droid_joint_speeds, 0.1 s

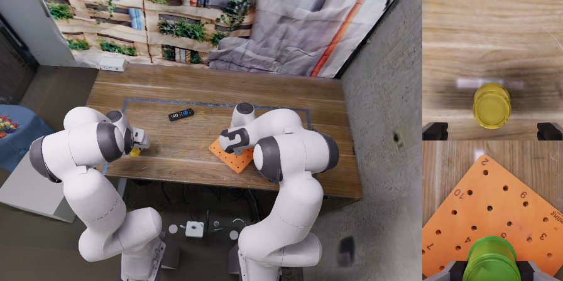R joints -2 23 14 -134 -12 155 -24, 502 -133 84, 0 1 -100, 100 0 0, 40. L joints 25 18 -7 -146 6 164 58, 432 381 70, 1 -1 -100, 0 -100 1, 78. Camera -104 -27 1222, 47 2 -88, 7 -100 2

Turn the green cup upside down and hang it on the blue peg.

[0.00, 0.00, 0.00, 0.00, 0.00, 0.00, 0.00, 0.58, -0.01, 0.02, 0.01, 0.02, -0.01, 0.00, 0.01, 0.00]
